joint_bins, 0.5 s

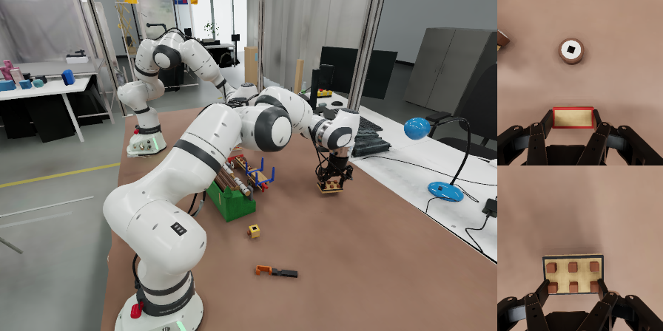R joints 31 55 -16 -67 17 121 -62, 711 -250 53, 0 1 -100, 97 -24 -1, 77. L joints -60 36 34 -117 -25 158 -19, 605 284 53, 27 3 -96, 17 -98 2, 63. Camera 53 -936 716, 30 79 -53, 93 -36 0

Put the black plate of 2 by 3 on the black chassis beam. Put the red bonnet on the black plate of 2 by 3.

128 125 127 129 128 124 128 108 124 124 133 127 133 125 125 65
